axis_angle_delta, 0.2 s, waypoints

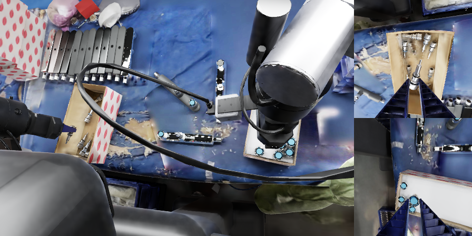R 239 -227 156, -17 20 -96, 98 3 -17, 22. L 237 298 127, -3 -12 -99, 17 98 -12, 20. Camera 143 -204 707, 21 30 -93, 6 -96 -29

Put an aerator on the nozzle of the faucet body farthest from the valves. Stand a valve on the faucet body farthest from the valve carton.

right position: 0.0 0.0 0.0; rotation: 0.63 -0.77 0.12 0.1; gripper: 0.0
left position: 0.3 -0.2 0.1; rotation: -0.49 -0.06 0.87 1.0; gripper: 0.0
